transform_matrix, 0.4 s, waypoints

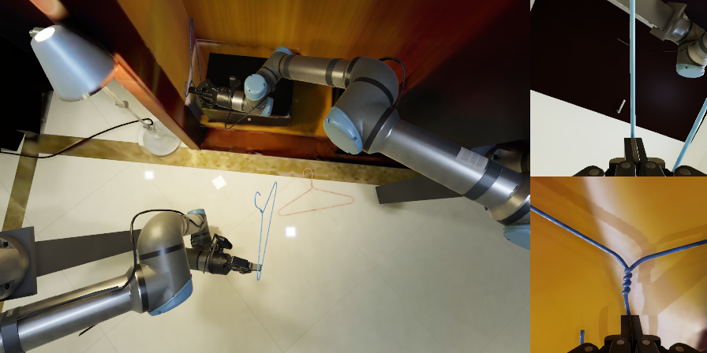R 538 188 354, 42 90 -7, -36 10 -93, 3. L -166 47 383, -21 -93 31, 50 17 85, 2. Camera 8 3 1303, 15 -4 -99, -18 -98 1
right matrix: 0.830 -0.362 0.425 0.538 -0.417 0.103 0.903 0.188 -0.371 -0.926 -0.066 0.354; gripper: 0.003
left matrix: 0.843 0.496 -0.209 -0.166 -0.331 0.171 -0.928 0.047 -0.425 0.851 0.309 0.383; gripper: 0.002

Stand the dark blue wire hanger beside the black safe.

right matrix: 0.834 -0.363 0.415 0.540 -0.408 0.100 0.907 0.188 -0.371 -0.926 -0.065 0.352; gripper: 0.000
left matrix: 0.842 0.496 -0.210 -0.166 -0.332 0.171 -0.928 0.047 -0.424 0.851 0.309 0.383; gripper: 0.000
